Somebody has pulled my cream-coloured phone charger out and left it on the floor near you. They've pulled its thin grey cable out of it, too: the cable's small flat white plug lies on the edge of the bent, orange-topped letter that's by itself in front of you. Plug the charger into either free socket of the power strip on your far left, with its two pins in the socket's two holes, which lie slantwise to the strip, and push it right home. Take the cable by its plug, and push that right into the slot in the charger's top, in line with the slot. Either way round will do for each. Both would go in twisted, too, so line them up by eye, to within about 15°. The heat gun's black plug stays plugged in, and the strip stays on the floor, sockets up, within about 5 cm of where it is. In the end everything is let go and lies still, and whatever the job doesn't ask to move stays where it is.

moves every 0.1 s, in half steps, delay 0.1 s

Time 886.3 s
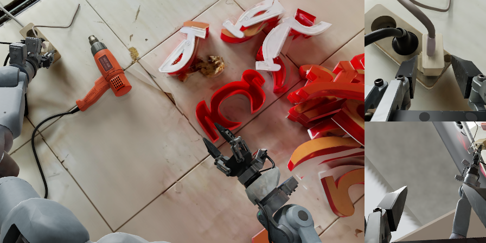C574 R515772322434502575465588467069e596745184 L385847409508574567599499488042e394735288

L494454467500502500508
L503444460499502498506
L502430458500502500509
L507426458500504500506
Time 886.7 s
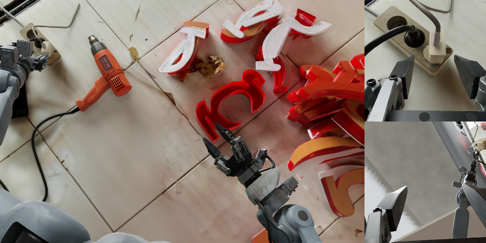C574 R515772322434502575465588467069e596745184 L382836401507574567599500490052e383727279

L511456474
L510486490
L505502497
hold
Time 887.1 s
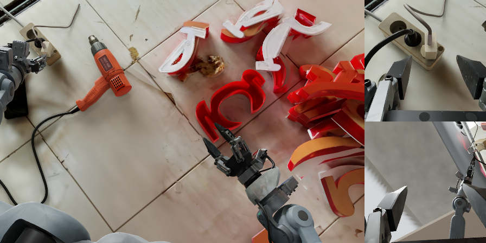C574 R515772322434502575465588467069e596745184 L383830398509574567599500487055e376721275

hold
hold
hold
hold
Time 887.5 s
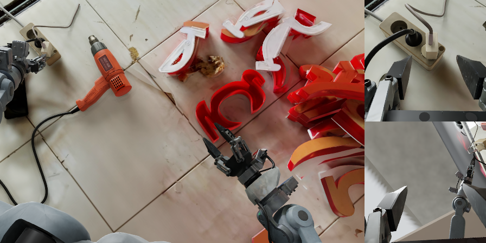C574 R515772322434502575465588467069e596745184 L383830398509574567599500488055e376721275

hold
hold
hold
hold
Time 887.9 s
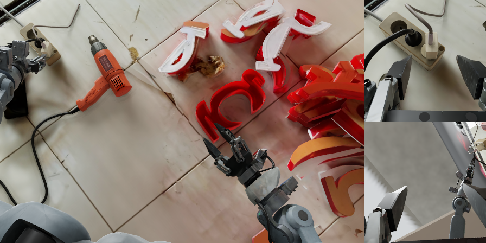C574 R515772322434502575465588467069e596745184 L383830398509574567599500488055e376721275

hold
hold
hold
hold
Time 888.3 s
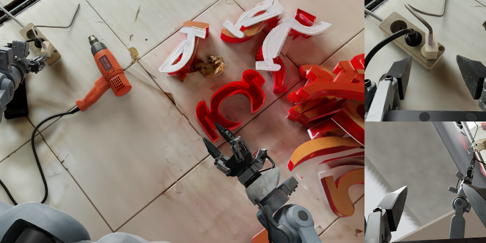C574 R515772322434502575465588467069e596745184 L383830398509574567599500488055e376721275

hold
hold
hold
hold
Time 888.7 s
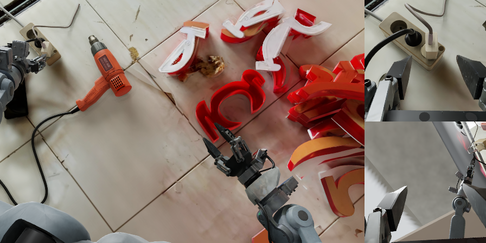C574 R515772322434502575465588467069e596745184 L383830398509574567599500488055e376721275

done
